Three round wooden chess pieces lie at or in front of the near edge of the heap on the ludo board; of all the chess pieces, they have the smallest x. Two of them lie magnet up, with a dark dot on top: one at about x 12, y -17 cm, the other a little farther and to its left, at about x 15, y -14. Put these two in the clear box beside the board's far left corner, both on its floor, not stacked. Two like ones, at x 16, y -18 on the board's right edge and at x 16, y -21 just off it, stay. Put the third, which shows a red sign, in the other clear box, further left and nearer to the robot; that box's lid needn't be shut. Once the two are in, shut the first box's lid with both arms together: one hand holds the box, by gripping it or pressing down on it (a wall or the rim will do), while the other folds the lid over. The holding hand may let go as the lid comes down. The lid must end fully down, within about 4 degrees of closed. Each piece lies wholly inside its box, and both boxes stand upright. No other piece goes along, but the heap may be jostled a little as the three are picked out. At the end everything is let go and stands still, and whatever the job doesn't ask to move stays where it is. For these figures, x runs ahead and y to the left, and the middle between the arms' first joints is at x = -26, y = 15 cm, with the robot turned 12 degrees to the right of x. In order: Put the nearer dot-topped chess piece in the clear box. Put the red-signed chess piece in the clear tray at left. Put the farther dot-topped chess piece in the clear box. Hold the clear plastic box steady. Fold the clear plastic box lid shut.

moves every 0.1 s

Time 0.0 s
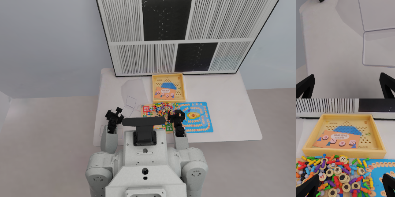C563 R550820385494536593600500506089e554807226 L429821381498563578586541470089e428811233

R499502500497497499460
R498505499495495498460 L498499501
R498506499491490496460
R497507499488486494477
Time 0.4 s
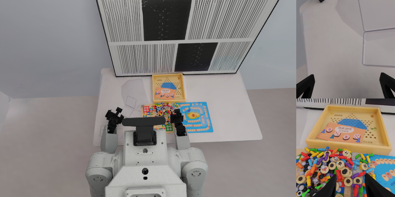C563 R549823384487546588599498516036e560808229 L429821381498563578586541470089e428811233

R497509499485482492493
R497509500483480490500
R495511499480477490500e580494541
R495513499478475489500e589488553
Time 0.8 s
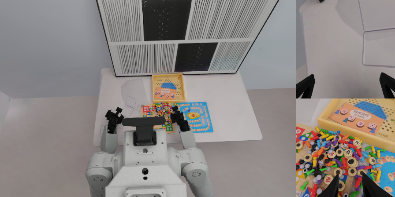C563 R546825383474563573592493539032e580807238 L429821381498563578586541470089e428811233

R497515499476473488500e631460571
R499518498473471487500e682408614
R501520495470469485500e682389629
R506524492466466483500e679370647
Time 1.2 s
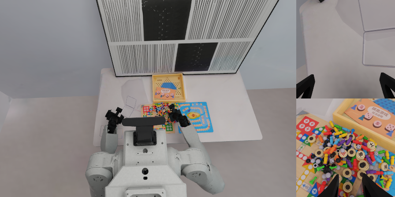C563 R539826385464570562584496554032e599803252 L429821381498563578586541470089e428811233

R514533490467469481500e660374640
R524543488468472480500e642379630
R536548487471477480500e625385615
R546552486474483480500e609392599
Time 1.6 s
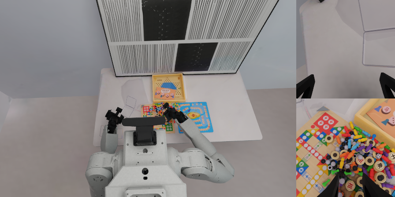C563 R530828384456575549573499568032e615794269 L429821381498563578586541470089e428811233

R554548487477487481500e593402582
R558542489480492482500e577413565
R558533492484495484500e562426550
R554524496488498487500e547440536
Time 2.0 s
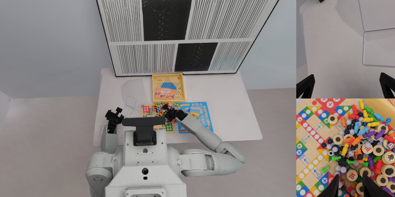C563 R534836381460585534567502575032e629781283 L429821381498563578586541470089e428811233

R545515500493500490500e532456523
R532507504497501494500e519473512
R514500505
R499499502
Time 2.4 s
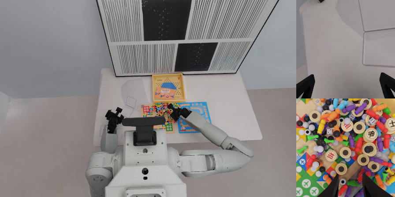C563 R546839383469590531568498573032e636771288 L429821381498563578586541470089e428811233

R495502497
R495502498
R496502498
R497502498
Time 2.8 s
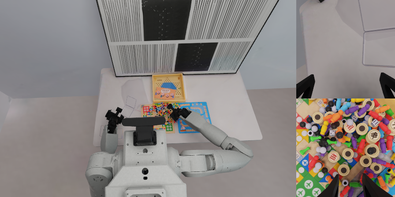C563 R545839383467589531568499574032e636771288 L429821381498563578586541470089e428811233

R499501499
hold
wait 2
R497509497
R494517494
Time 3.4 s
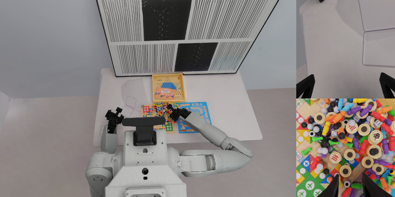C563 R544841382467589531567500574032e636771288 L429821381498563578586541470089e428811233

R494520493
R497519495e500498506
R501509501e503495508
R504499505
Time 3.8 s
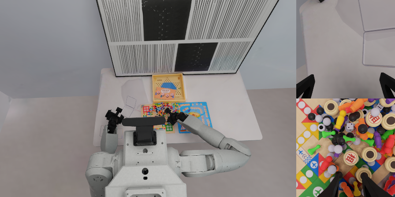C563 R541848377465589528566503575032e635773289 L429821381498563578586541470089e428811233

R508494510502501498500
R506497506
R504500502
R503500501
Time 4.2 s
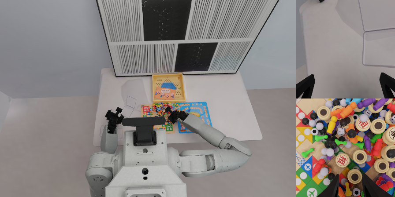C563 R542847380466589530567501574032e635772289 L429821381498563578586541470089e428811233

R502499501
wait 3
R503502501
R504504501
R504506502
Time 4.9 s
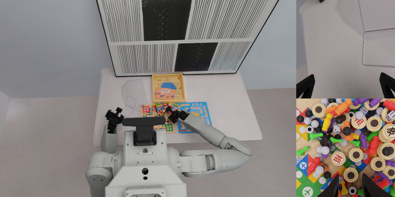C563 R544847381467590530567500574032e635772289 L429821381498563578586541470089e428811233

R502507500e504493507
R500505500e505491508
R501502502
R502502507
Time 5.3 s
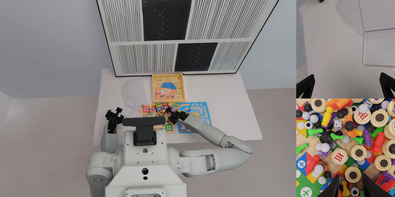C563 R544850380467590529567500574032e636770291 L429821381498563578586541470089e428811233

R500504503
R499506500e502496506
R497507499e502495507
R498504501
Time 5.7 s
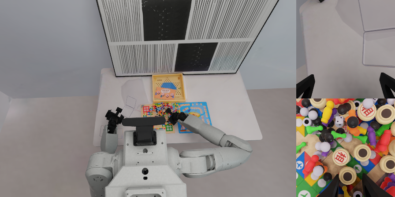C563 R543853379467590529567501574032e636769293 L429821381498563578586541470089e428811233

R502501505
hold
hold
hold
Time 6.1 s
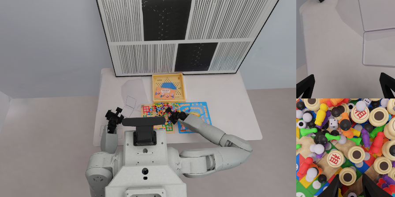C563 R544853381467590530567500574032e636769293 L429821381498563578586541470089e428811233

hold
hold
R499500500500499500482
R499500500500499500482
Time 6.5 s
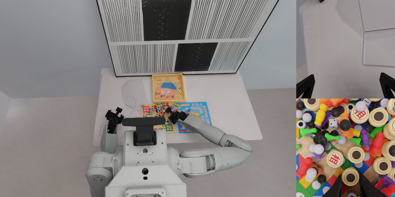C563 R544853381467590530567500574024e636769293 L429821381498563578586541470089e428811233

R499501499500500500490
R500500499500500500492
R500500499500500500492
R499500500500500500492
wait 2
R500492500
R500484500
R500470500
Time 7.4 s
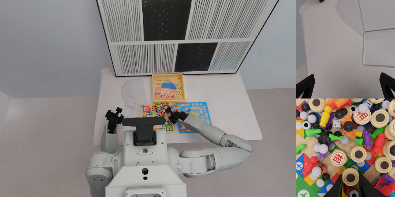C563 R543850380467590529567501574023e637768294 L429821381498563578586541470089e428811233

R500459502
R480461507501496500490e501491517
R459469511501491500490e489504531
R435480515501487501490e474521545
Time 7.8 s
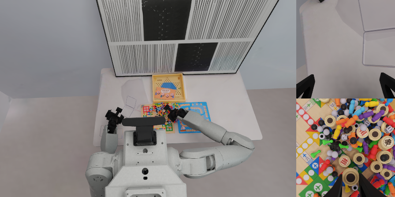C563 R537839381467590527563500578023e637766299 L429821381498563578586541470089e428811233

R419486519501485502490e462528555
R412490521502484502490e457523565
R412493522501484501490e454512573
R410493524502483500490e450504579
